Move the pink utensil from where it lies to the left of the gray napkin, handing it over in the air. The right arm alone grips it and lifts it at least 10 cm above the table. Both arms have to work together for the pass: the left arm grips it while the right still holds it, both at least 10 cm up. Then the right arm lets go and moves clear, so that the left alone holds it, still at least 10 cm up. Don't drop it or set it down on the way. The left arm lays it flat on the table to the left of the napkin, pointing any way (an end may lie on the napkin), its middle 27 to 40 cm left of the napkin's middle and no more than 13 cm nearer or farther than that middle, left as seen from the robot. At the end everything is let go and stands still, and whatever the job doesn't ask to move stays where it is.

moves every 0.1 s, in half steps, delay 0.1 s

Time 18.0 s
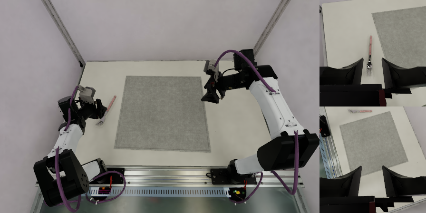C559 R546653358423559523530502595065 L420688363526548584596494474057

L483466513513498509500
L483466513513498509500
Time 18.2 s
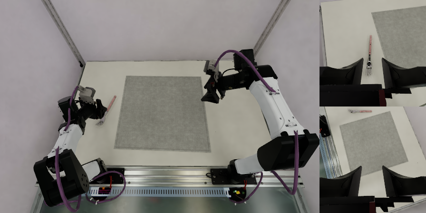C559 R546653358423559523530502595065 L420688362526548584596494474057

L483466513513498509500
L483466513513498509500
L483466513513498509500
L483466513513498509500
L485466512512498507500
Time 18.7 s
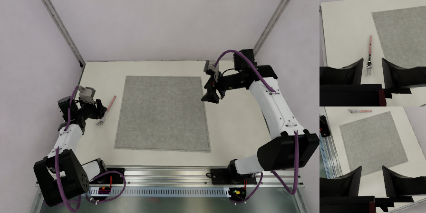C559 R546653358423559523530502595065 L420687363526548584596495474057

L486472512510498508500
L492482508507500504500
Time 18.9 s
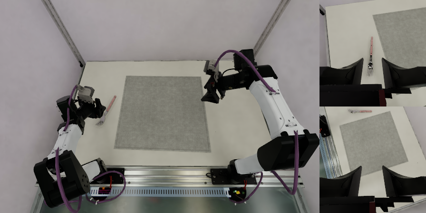C559 R546653358423559523530502595065 L419685363524546585597497474057

L495492505
L495494505
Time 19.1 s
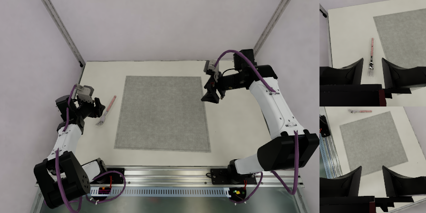C559 R546653358423559523530502595065 L418684363524546586597498474057

L497494505
L497494505
L497494505
L497494505
L497494505
L497494505
L497494505
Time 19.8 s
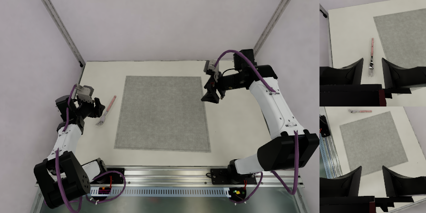C559 R546653358423559523530502595065 L418684364524546586596498474057

L497496503
L499496502
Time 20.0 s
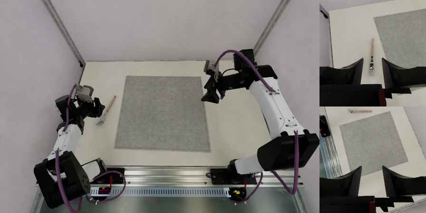C559 R546653358423559523530502595065 L418684364524545586597499474057

hold
hold
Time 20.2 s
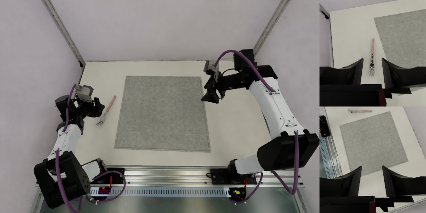C559 R546653358423559523530502595065 L418683364524545586597499474057

hold
hold
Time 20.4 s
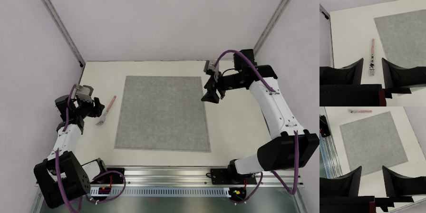C559 R546653358423559523530502595065 L418683364524545586597499474057

hold
hold
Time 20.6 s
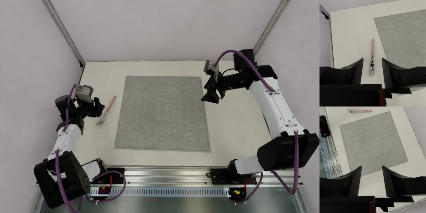C559 R546653358423559523530502595065 L418683364524545586597499474057

hold
hold
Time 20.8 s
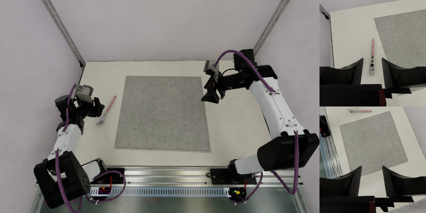C559 R546653358423559523530502595065 L418683364524545586597499474057

hold
hold
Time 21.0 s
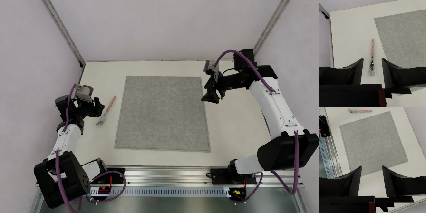C559 R546653358423559523530502595065 L418683364524545586597499474057

hold
hold
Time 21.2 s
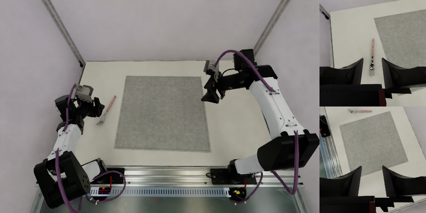C559 R546653358423559523530502595065 L418683364524545586597499474057

done
